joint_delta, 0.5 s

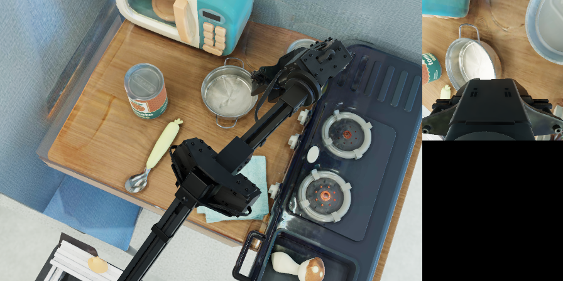R joints -16 54 -46 28 100 -37, 443 -50 55, -18 49 -85, 29 -80 -53, 29. Camera 103 -118 771, 29 15 -94, 44 -90 0

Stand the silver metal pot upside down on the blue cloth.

R514508515502481497499
